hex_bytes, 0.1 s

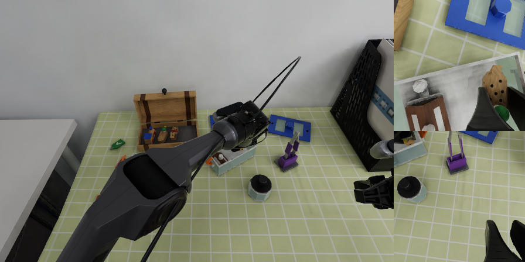R 321 403 212, -5 82 57, 100 0 9, 21. L 111 526 427, 4 90 44, 94 -18 28, 24. Camera 567, -2 74 67, 100 3 0

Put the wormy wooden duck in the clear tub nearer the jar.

800800800800800800C9B7F57FA81E800800800D17
